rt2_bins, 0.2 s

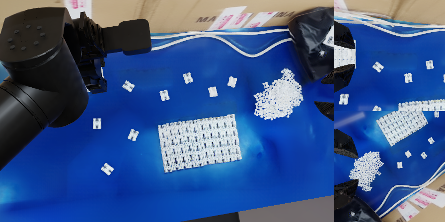R 266 -285 141, 18 29 -94, 86 -51 0, 43. L 370 137 45, -1 -27 -96, -100 -1 1, 30. Camera 184 179 851, 11 -20 -97, -14 -97 19

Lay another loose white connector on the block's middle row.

0 128 128 128 128 128 128 134 125 106 138 121 127 116 147
